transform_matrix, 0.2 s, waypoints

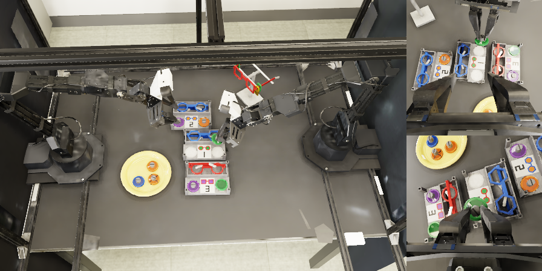R 2 -48 126, 5 66 -75, 95 -26 -17, 15. L 22 88 239, 4 -69 -73, -100 -6 0, 51. Camera -628 38 1175, 52 -3 -86, -5 -100 0
right matrix: 0.307 0.950 0.047 0.002 0.705 -0.260 0.660 -0.048 0.640 -0.170 -0.750 0.126; gripper: 0.015
left matrix: 0.039 -0.998 0.041 0.022 -0.725 -0.057 -0.686 0.088 0.687 -0.003 -0.727 0.239; gripper: 0.051

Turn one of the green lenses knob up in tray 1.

right matrix: 0.337 0.936 0.103 0.000 0.785 -0.339 0.518 -0.044 0.520 -0.094 -0.849 0.104; gripper: 0.000
left matrix: 0.044 -0.998 0.033 0.019 -0.840 -0.055 -0.540 0.096 0.541 -0.004 -0.841 0.238
